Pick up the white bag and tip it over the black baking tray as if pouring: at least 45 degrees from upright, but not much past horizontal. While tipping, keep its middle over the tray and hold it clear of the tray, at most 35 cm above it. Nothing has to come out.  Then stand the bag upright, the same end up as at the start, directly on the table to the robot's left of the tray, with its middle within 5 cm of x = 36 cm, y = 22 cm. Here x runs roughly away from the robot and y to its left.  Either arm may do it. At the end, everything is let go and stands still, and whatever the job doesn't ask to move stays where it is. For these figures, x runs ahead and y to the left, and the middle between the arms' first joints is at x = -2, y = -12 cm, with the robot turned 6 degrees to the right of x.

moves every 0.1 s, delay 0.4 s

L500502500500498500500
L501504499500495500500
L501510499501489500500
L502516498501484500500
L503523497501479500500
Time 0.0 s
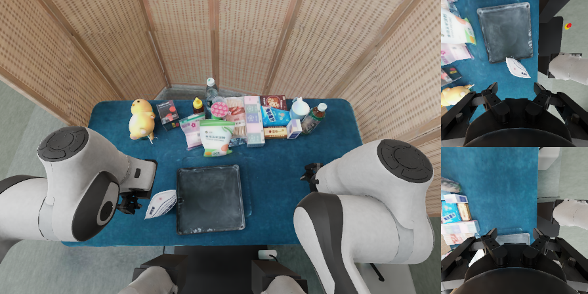C567 R563645273500600501494501400085e558563153 L439650276500600496493496400085e434562161

L503527496501475500500
L502529495501474501500
L502530495502473501500
L502529496502473501500
L502529496502472501500
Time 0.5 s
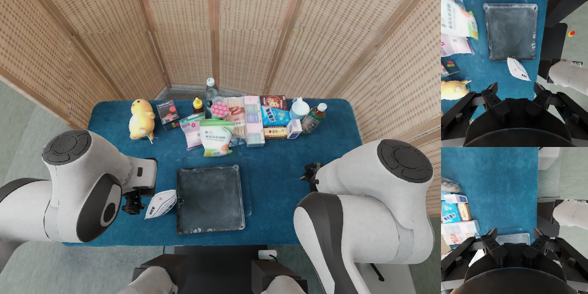C567 R563645273500600501494501400085e558563153 L440653276500600497511496401085e435562161

L502528496501473500500
L501526497501476500500
L500522497501480500500
L500519498501483501500
L500517498501485501500
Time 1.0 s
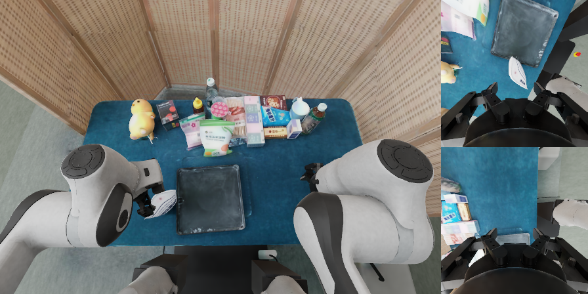C567 R563645273500600501494501400085e558563153 L441661274500600498539498408085e438563161

L501516499501486500500
L500516499501487500500
L500515499500488500500
L500514499500489500500
L500512499500492500500
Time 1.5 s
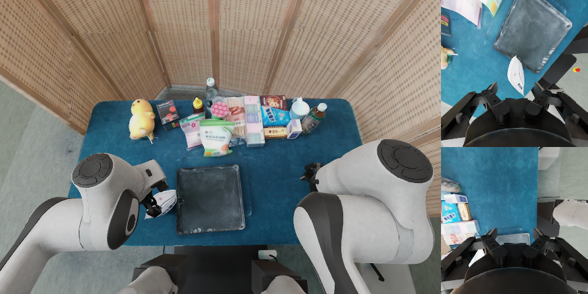C567 R563645273500600501494501400085e558563153 L442667273500600499558500419085e441562162

L499509500500494500500
L499507500500496500500
L499506500500497500500
L499506500
L499506500
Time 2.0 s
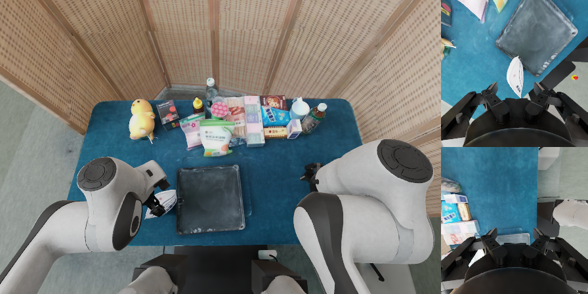C567 R563645273500600501494501400085e558563153 L442670273500600500567500426085e442562162

L499506500
L499506500
L500504500
L500502500
hold
hold
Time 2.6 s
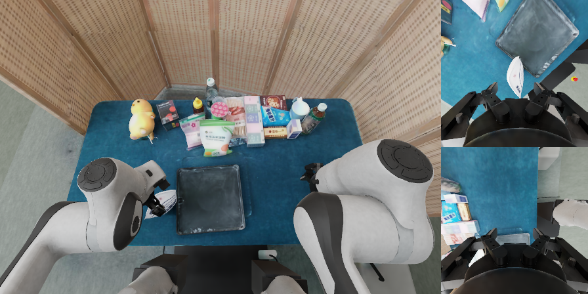C567 R563645273500600501494501400085e558563153 L442671273500600500568500427085e443562163

hold
L500504500
L500508500
L499518499
L499526499
L499535499
L500541499
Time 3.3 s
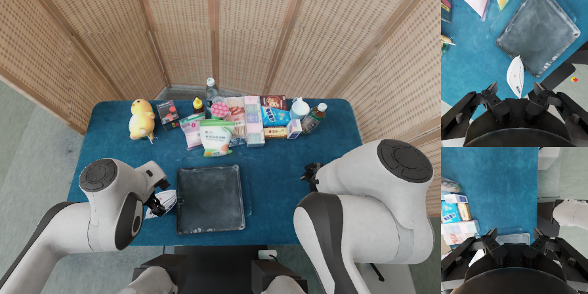C567 R563645273500600501494501400085e558563153 L442672273500600500569500428085e443562164

L500541499
L501539499
L501533500
L501527501
L501520502
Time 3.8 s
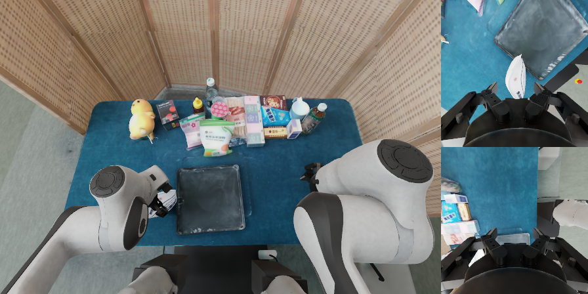C567 R563645273500600501494501400085e558563153 L441682273500600501569501428085e443559170

L501514502
L501509501
L500505501
L500502501500500500460
L500501501500500500460
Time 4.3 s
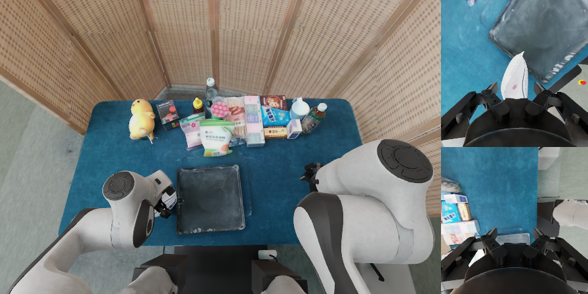C567 R563645273500600501494501400085e558563153 L441693272500600500569500428085e442556182

L500501501500500500460
L501501501500500500460
L501501501500500500460
L500502501500500501460
L500502501500500500460
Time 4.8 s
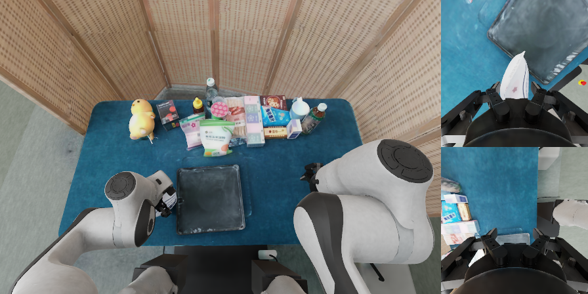C567 R563645273500600501494501400085e558563153 L441695272500600500569500428067e442555185

L500502501500500500460
L500497501
L500492501
L500478501
L500463501
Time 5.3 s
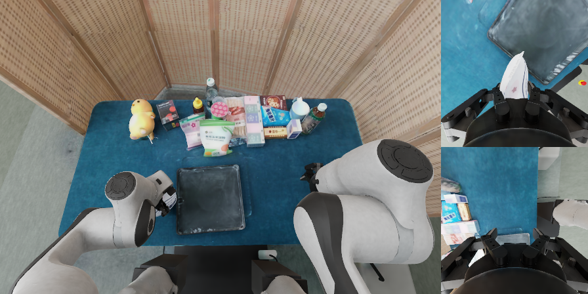C567 R563645273500600501494501400085e558563153 L441695273500600500570500428053e442555184

L500450501e509515444
L500440503e510518438
L500446502
L500455501
L500470499
L500480498
L500486498
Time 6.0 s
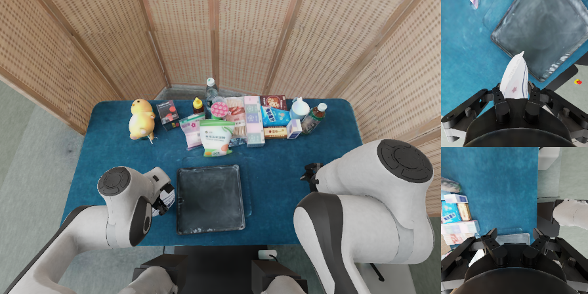C567 R563645273500600501494501400085e558563153 L442685273500600499570499429053e443557176

L501489499
L501489499
L501489499
L501489499
L501489499
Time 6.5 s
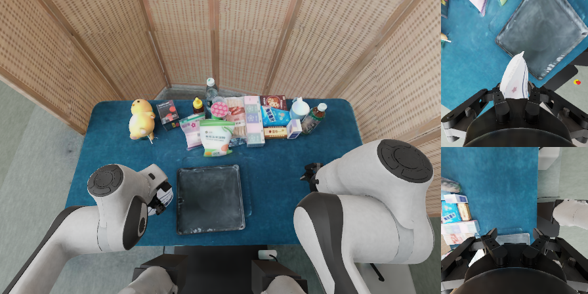C567 R563645273500600501494501400085e558563153 L441679273500600501571501429053e444560167

L501489499
L501490500
L500492501
L500495501
L499498500
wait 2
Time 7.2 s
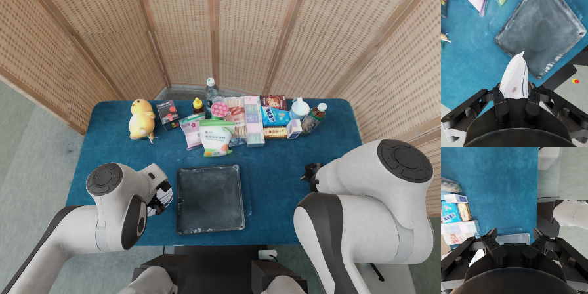C567 R563645273500600501494501400085e558563153 L442677273500600500570500429053e445561166

hold
L507497501
L514495503
L528490505
L540488506
L545487506
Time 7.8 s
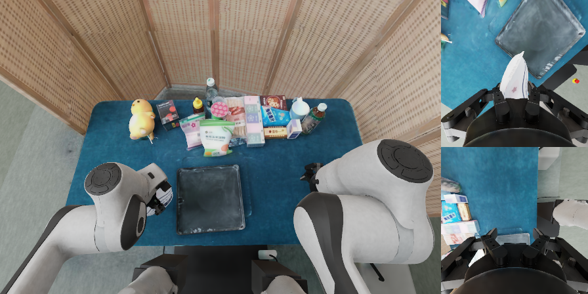C567 R563645273500600501494501400085e558563153 L442676273500600500570500429053e445561165

L550488506499499497490
L552489507499499494490
L546492507498498493490
L537496506497498487490
L530500506495498481490
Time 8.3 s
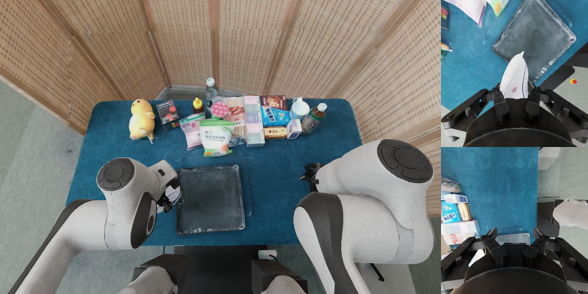C567 R563645273500600501494501400085e558563153 L451672274500600501568500427053e445561165

L523502505494498476490
L518503505494499473490
L515504505494500472490
L516505505494500472490
L517506505494500472490
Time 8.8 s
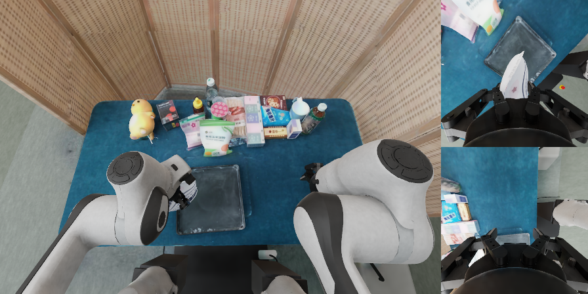C567 R563645273500600501494501400085e558563153 L465669276515599500568490427053e442560167

L517507506494501472490
L517508506494501472490
L517509506494501472490
L517510506494500473490
L517512506494500473490
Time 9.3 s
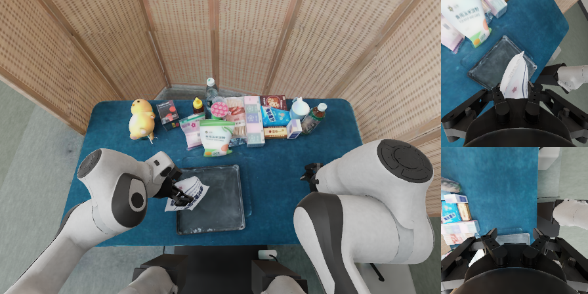C567 R563645273500600501494501400085e558563153 L471669277552585495558461429053e435557177

L516513506494501474490
L515514506493501475490
L514514505493501477490
L513515505493501479490
L511515504494501483490
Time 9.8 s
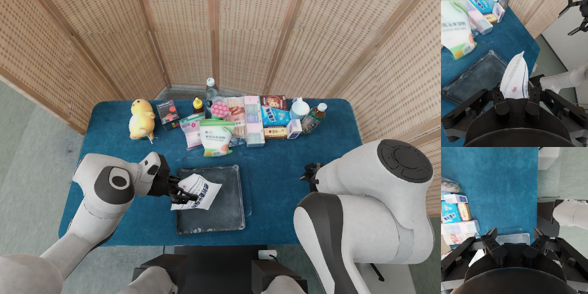C567 R563645273500600501494501400085e558563153 L476669278577564492542442430053e432555190

L510515503494501486490
L508513501495501490490
L506511499495501492490
L503509498496500497490
L500508497496500501490
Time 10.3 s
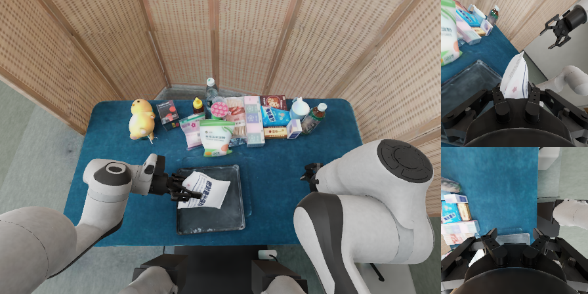C567 R563645273500600501494501400085e558563153 L481670280591540490523431432053e432555207

L497506496497500505490
L495506496497500509490
L492506495497500515490
L490505493497500519490
L489503492498499524490
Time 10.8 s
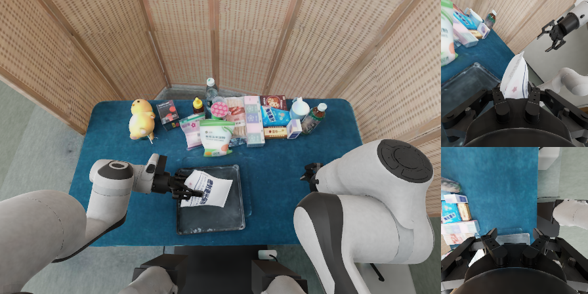C567 R563645273500600501494501400085e558563153 L482671282594533489518429432053e433556214

L489501490499499526490
L488501488499498529490
L487502487500498530490
L486503488501497531490
L486503489501497531490
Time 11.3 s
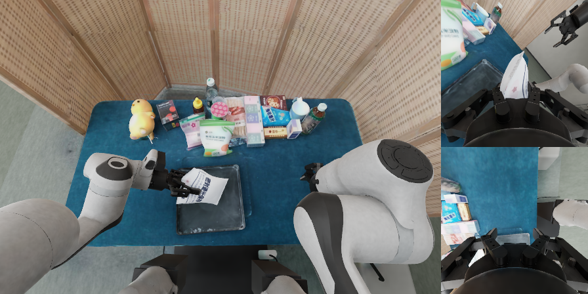C567 R563645273500600501494501400085e558563153 L479672284587549490528434430053e433555207

L485504490502496530490
L484505492502496530490
L483506494503495530490
L481506495504495531490
L481506497505495530490
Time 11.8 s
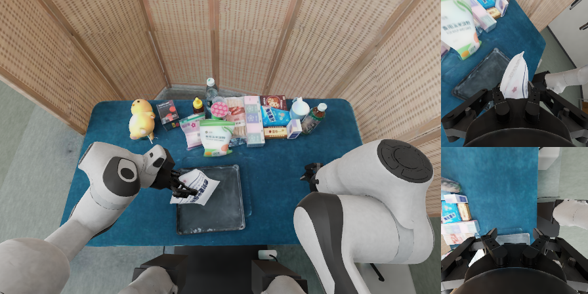C567 R563645273500600501494501400085e558563153 L474670283565576491548450428053e433554191

L480506498505496530490
L478506499506496530490
L476507500506496530490
L466508502506496523490
L457509504505496517490
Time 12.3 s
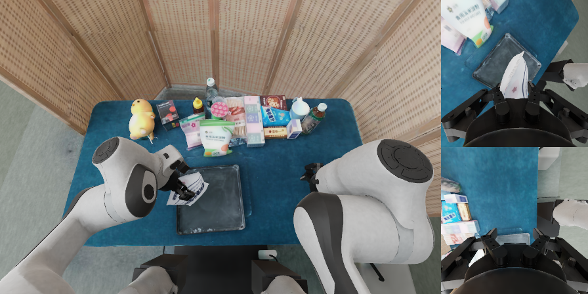C567 R563645273500600501494501400085e558563153 L470670281534594493562473426053e437556181

L450510505505496512490
L446511506504497508490
L447511505504498505490
L447510505503499502490
L459508504503500501490
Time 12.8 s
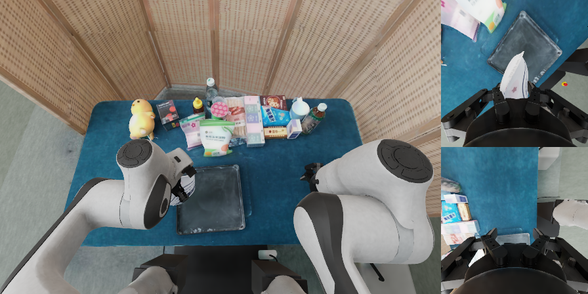C567 R563645273500600501494501400085e558563153 L461671281505600497567494426053e442557177

L459509504503500501490
L458510504503501502490
L453511505503501502490
L461511505502501502490
L460512505
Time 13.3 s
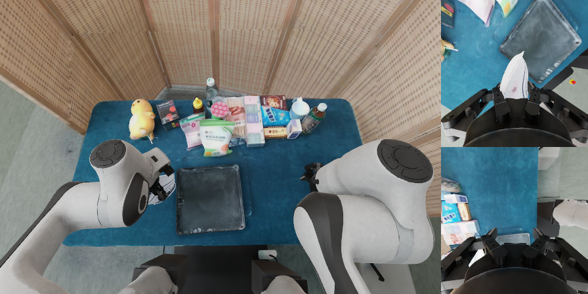C567 R563645273500600501494501400085e558563153 L443673282501600498570497429053e443557177

L459514506
L454515507
L462514507
L464521507
L466527509
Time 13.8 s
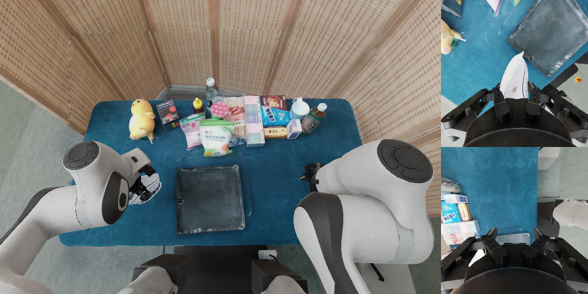C567 R563645273500600501494501400085e558563153 L428674283501600499570498429053e443556179

L468529509
L474534508
L482534507
L488532507
L492526506
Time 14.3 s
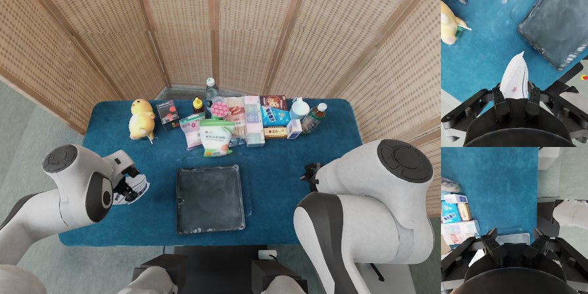C567 R563645273500600501494501400085e558563153 L415679283501600499570499429053e441555185

L493523506
L494519505
L494518505
L495517504
L495516503
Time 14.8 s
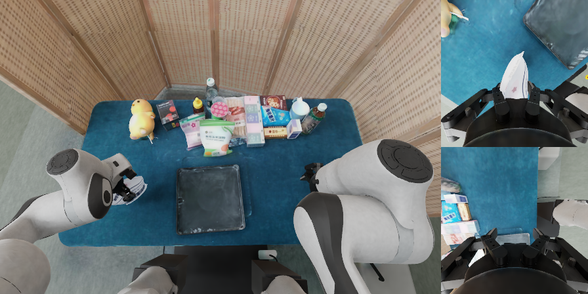C567 R563645273500600501494501400085e558563153 L410688284501600499570498429053e437554195

L495515503
L495515503
L496513502
L496511502
L496509502
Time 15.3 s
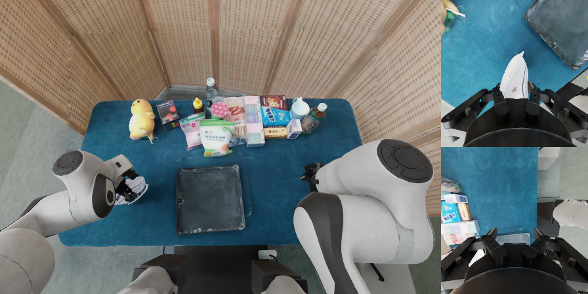C567 R563645273500600501494501400085e558563153 L410692284501600498570498429053e436554199

L496507502502502501490
L496506502502502501490
L496506502
L497506502
L497506503
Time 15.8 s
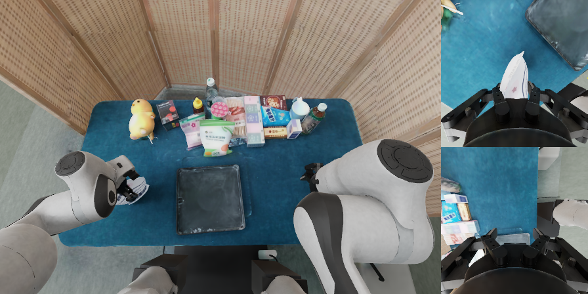C567 R563645273500600501494501400085e558563153 L410694284501600498570498429053e435554202

L498506503
L498506501
L499506501
L499505501
L500505501
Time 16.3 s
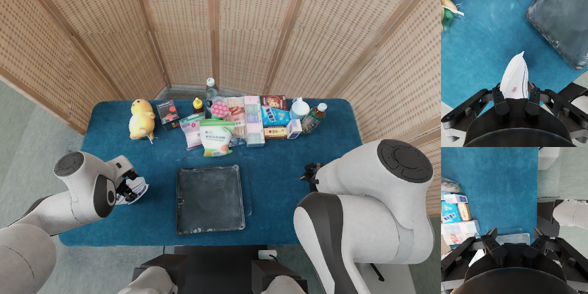C567 R563645273500600501494501400085e558563153 L409694285501600499570499429053e435554202

L500505501
L500505501
L500505501
L500505501
L500505500
L501503499
L501503499
L501503499
L501503499
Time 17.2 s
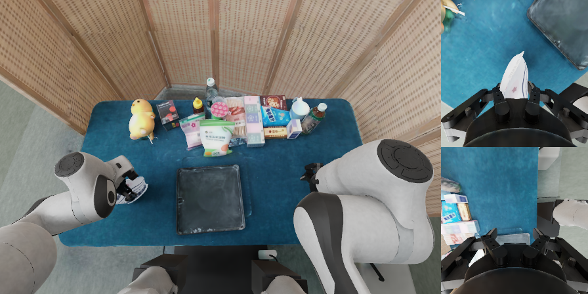C567 R563645273500600501494501400085e558563153 L408695285501600500570499428053e434554203

L501503499
L501503499
L501503499
L501503499
L501503499
L501503499500499500532
L501503499500499500532
L501503499500499500532
L502502498499499500525
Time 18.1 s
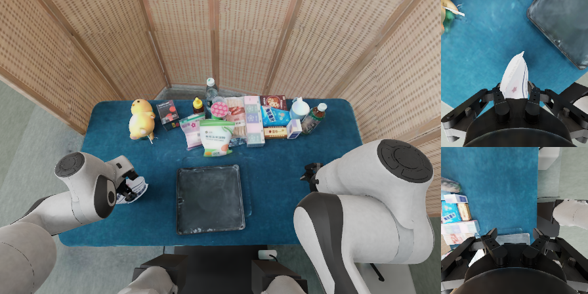C567 R563645273500600501494501400085e558563153 L408695285500600500569500428053e434554203

L502496497499500500515
L502491498499499500506
L502479498
L502467498
L502452496
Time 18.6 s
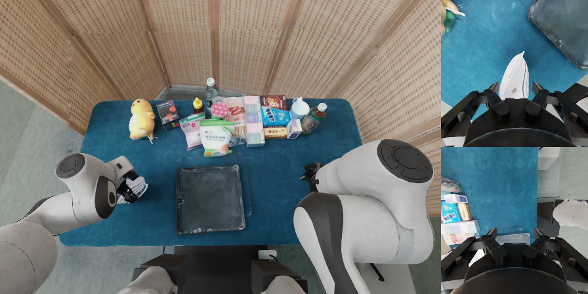C567 R563645273500600501494501400085e558563153 L408695285500600501569501428082e434554203

L502442496
L502440495
L503442494
L503455493
L503466492
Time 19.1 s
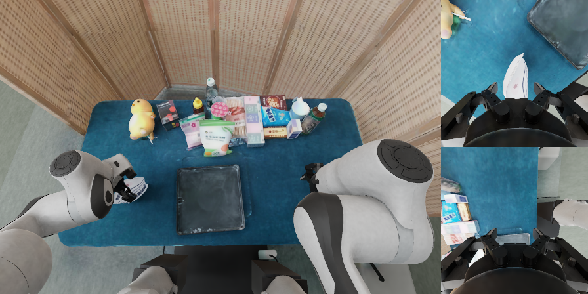C567 R563645273500600501494501400085e558563153 L408689286500600501569501427085e436554198

L503479492497499499500
L503487492497499499500
L503491493496499499500
L503493493496499499500
L503493493496499499500
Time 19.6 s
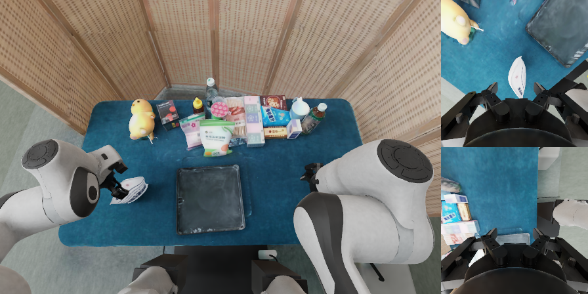C567 R563645273500600501494501400085e558563153 L408673287499600503569503427085e440555185

L503493494497499499500
L503493494497499499500
L503493494497499499500
L503493494497499499500
L503493494497499499500
L503493495497499499500
L502494496
L502496498
